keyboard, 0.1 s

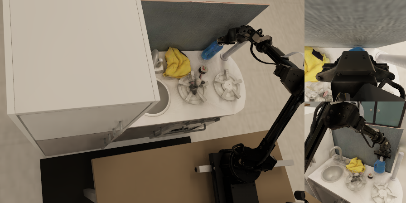R 529 718 520, -9 92 38, 98 0 21, 24. Camera 850, 30 90 31, 95 -32 0

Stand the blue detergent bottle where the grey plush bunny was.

> a3 r19 s6 e1 x24
